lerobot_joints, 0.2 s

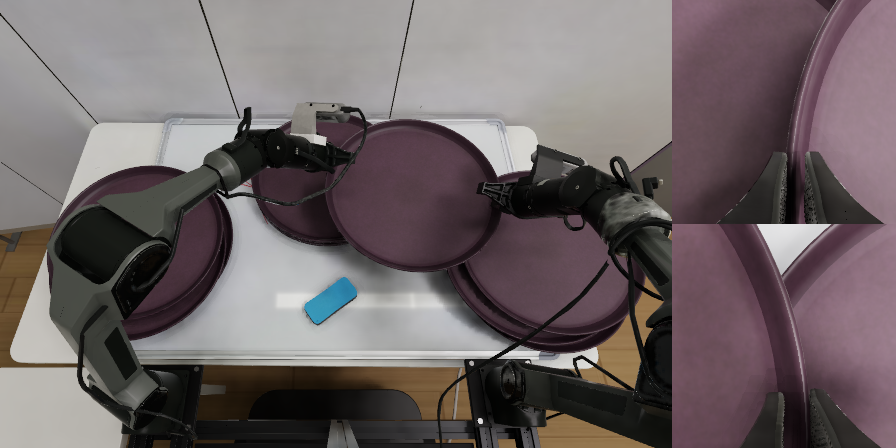R joints -9 83 -48 16 35 -7, 327 -329 143, 42 10 -90, -21 -95 -20, 10. L joints -31 115 -83 -25 24 3, 436 -3 143, 43 -49 -76, -35 -87 36, 6. Camera -1 -2 761, 42 -1 -91, -2 -100 0
{"right_j1.pos": -9.3, "right_j2.pos": 83.3, "right_j3.pos": -47.7, "right_j4.pos": 16.4, "right_j5.pos": 34.8, "right_j6.pos": -6.7, "right_grip.pos": 10, "left_j1.pos": -30.7, "left_j2.pos": 114.9, "left_j3.pos": -82.8, "left_j4.pos": -25.2, "left_j5.pos": 24.4, "left_j6.pos": 3.0, "left_grip.pos": 6}

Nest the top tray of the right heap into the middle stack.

{"right_j1.pos": 4.1, "right_j2.pos": 87.7, "right_j3.pos": -54.1, "right_j4.pos": 3.9, "right_j5.pos": 32.9, "right_j6.pos": 17.2, "right_grip.pos": 0, "left_j1.pos": -21.4, "left_j2.pos": 115.3, "left_j3.pos": -84.8, "left_j4.pos": -36.3, "left_j5.pos": 29.6, "left_j6.pos": 19.7, "left_grip.pos": 0}
